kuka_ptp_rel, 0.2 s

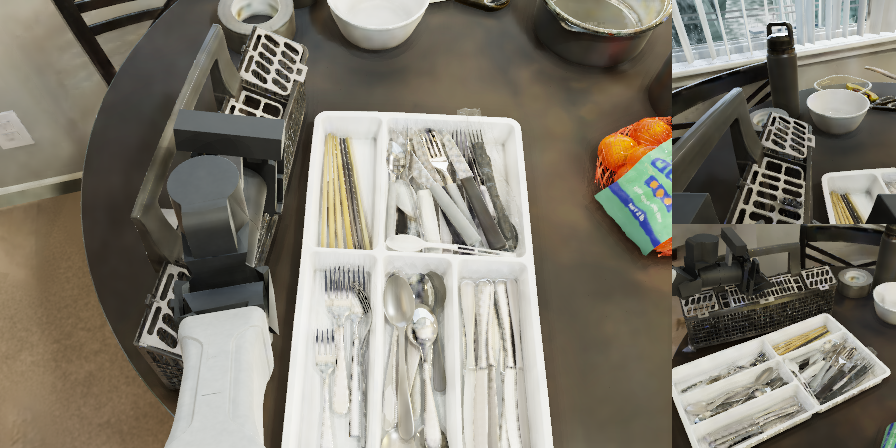R joints 20 111 71 30 13 7, 548 160 177, 98 11 -17, 10 -99 -8, 35. Camera 146 -12 759, 49 10 -87, 17 -99 -1

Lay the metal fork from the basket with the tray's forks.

PTP_REL {A1 -0.57, A2 1.92, A3 1.88, A4 -0.11, A5 -0.07, A6 0.26}
GRIP(35.4)
